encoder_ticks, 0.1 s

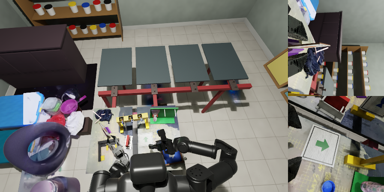R joints -44 -62 82 -131 -104 23 -41, 283 -62 108, 27 45 -85, 39 -86 -33, 62. L joints 15 22 -35 -81 8 -37 71, 356 312 91, 81 58 -2, 58 -81 0, 27. Camera 66 -2 1351, 48 0 -88, -4 -100 -2
1547,1340,2981,559,867,2314,1579,62,2216,2303,1655,1131,2140,1622,2851,27

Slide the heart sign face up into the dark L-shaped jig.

1617,1496,3021,568,850,2196,1285,62,2216,2303,1655,1131,2140,1622,2851,28
